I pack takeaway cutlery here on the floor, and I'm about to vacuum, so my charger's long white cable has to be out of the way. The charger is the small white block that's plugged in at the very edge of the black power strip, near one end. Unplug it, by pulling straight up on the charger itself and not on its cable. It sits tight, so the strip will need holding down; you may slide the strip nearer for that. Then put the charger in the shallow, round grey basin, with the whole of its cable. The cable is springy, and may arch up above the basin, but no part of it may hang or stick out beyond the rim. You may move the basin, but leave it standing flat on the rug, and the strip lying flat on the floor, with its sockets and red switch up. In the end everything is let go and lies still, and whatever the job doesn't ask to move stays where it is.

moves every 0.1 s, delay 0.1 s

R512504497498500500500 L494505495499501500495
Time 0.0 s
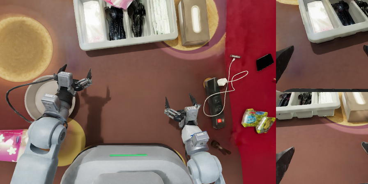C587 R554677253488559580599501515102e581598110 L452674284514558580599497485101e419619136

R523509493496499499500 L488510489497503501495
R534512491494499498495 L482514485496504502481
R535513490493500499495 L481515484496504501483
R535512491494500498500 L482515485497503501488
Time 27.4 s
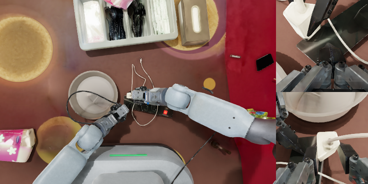C587 R502715250438578502504501600029e613600216 L506719241552576540562499422000e413622148

R494478503501500503490 L497501501
R494475503501500504490 L496500501
R499477501500501504490 L497496502
R505477501500503504490 L494490501
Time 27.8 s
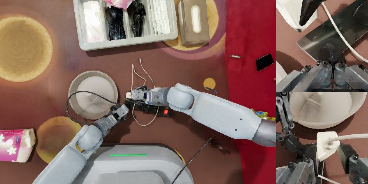C587 R501707250436576503505501600029e617597215 L505719241551576540563499422000e413622148

R510477500501505505490 L493483501
R517479499501509505490 L492475507500497499500
R523482496500511504490 L491471513500495499500
R524485495500511504490 L491472525500493500514
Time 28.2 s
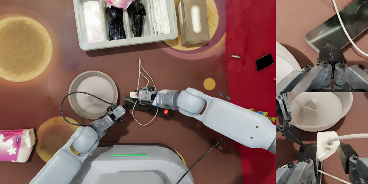C587 R508699251432573510515500599029e624592208 L500714240549577540565499424000e410620146

R522487496500511504490e517488471 L490476532499490500508
R517490497500509503490e512491477 L494478532499491499506
R515490498500508503490 L494481533499491499500
R515489498501509503490 L493483537499490499500
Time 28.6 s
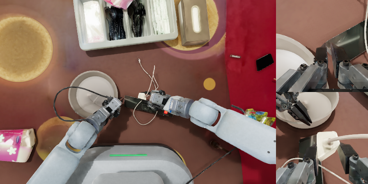C587 R517695250431570520529500596029e630586198 L495708250543580542574496432007e413621146

R518491498501509502490 L492482541499489499500
R509494496500505502490 L496486528500493500500
R508494498500504502490 L500488529500493500508
R510492500500506502490 L501491534497490499508
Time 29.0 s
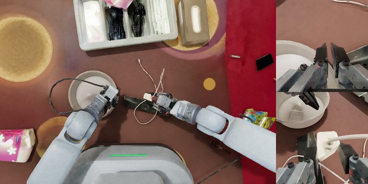C587 R523693249432568528538500592029e634582193 L493704261538581545582494443008e416625153

R512494500500506501490 L496492537497491502506e458491576
R506495499500503502490 L505498536497491502507e487499564
R503496499500502502490 L516503535498491501505
R502497500 L516503525498494500500
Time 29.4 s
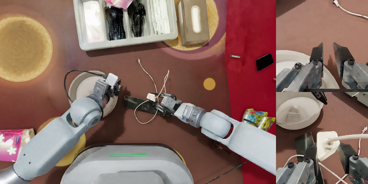C587 R527691249433567532544501590029e635579191 L493704273530584545590491456017e405623177

R501498500 L518507522497494500506e518508529
R499498500 L520511525497492501505e527510530
R499498500 L523509523498493500500
R499498501 L521511523497493500505
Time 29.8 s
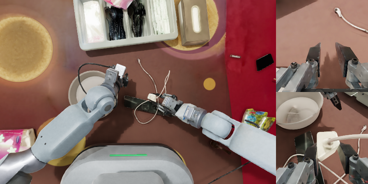C587 R527691249433566533545501590029e636579190 L500708282525587543594490466023e415628188

R499498501 L522513524496491500505e531506529
R499498501 L521510523497492499500e524501531
L517509522498494500506
L516509518498494500505
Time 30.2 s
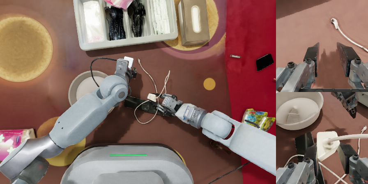C587 R527690249433566533545501589029e636579190 L508714289520589540597488477028e426630197

L516506516499495499500e516497524
L511505515499495499500e507494526
L505502512
L507500509500498500500
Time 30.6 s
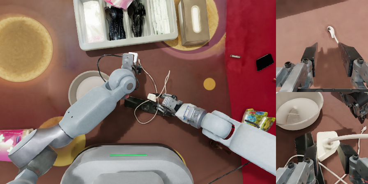C587 R527690249433566533545501589029e636579190 L512718294518591539598487485032e432629205

L508500508e503494518
L509499509500498499500e500491522
L505499510500498501500
L506500508
